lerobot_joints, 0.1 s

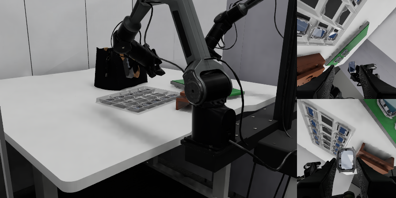R joints 12 102 -65 49 50 38, 348 -107 141, 13 63 -77, -81 -38 -45, 37. L joints -8 119 -77 -71 63 -7, 394 60 138, 5 -87 -49, 63 -35 69, 45. Camera -343 810 302, 70 -66 -27, -68 -73 0
{"right_j1.pos": 12.0, "right_j2.pos": 102.0, "right_j3.pos": -64.6, "right_j4.pos": 48.6, "right_j5.pos": 49.6, "right_j6.pos": 38.2, "right_grip.pos": 37, "left_j1.pos": -7.8, "left_j2.pos": 118.8, "left_j3.pos": -77.1, "left_j4.pos": -71.3, "left_j5.pos": 63.1, "left_j6.pos": -6.7, "left_grip.pos": 46}

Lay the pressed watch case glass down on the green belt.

{"right_j1.pos": 13.1, "right_j2.pos": 99.4, "right_j3.pos": -65.3, "right_j4.pos": 23.8, "right_j5.pos": 43.1, "right_j6.pos": 42.0, "right_grip.pos": 31, "left_j1.pos": -6.2, "left_j2.pos": 123.5, "left_j3.pos": -87.4, "left_j4.pos": -63.2, "left_j5.pos": 64.5, "left_j6.pos": 12.6, "left_grip.pos": 45}
